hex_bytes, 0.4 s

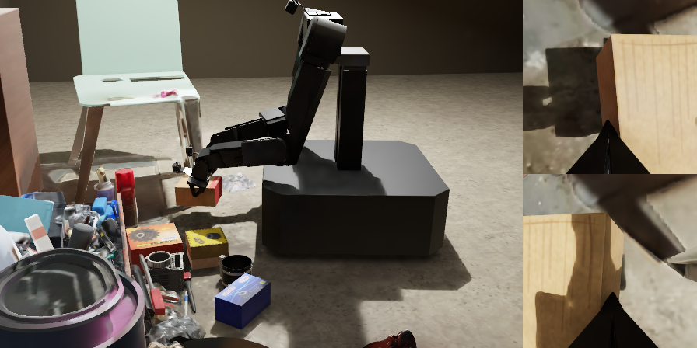R -228 798 2108, -38 90 -22, 7 27 96, 0. L -244 801 1979, -28 91 32, 23 -26 94, 0. Base. Camera 926, 0 34 94, 100 0 0

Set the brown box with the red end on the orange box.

8837B46EB8098117FFFFF87E8586EF7F580E800FFF800800800
